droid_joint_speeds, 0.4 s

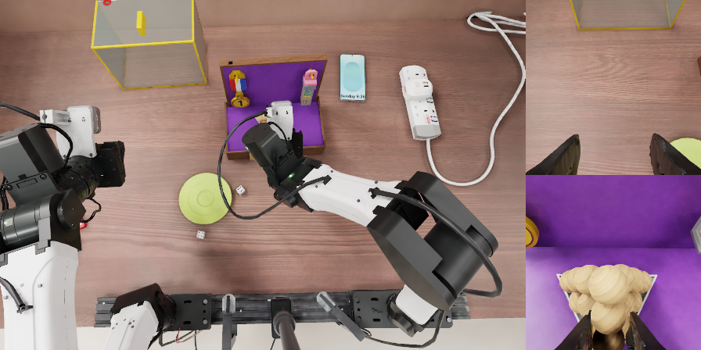R joints 44 110 57 9 33 26, 399 2 83, 81 2 -59, 3 -100 1, 19. L joints 17 58 51 -40 12 12, 295 314 228, 70 2 -72, 4 -100 0, 44. Camera 63 33 785, 30 0 -95, -1 -100 -1

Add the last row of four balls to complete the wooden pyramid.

[-0.01, 0.03, 0.00, 0.04, 0.00, -0.01, 0.93, 0.00, 0.00, 0.00, 0.00, 0.00, 0.00, 0.54]
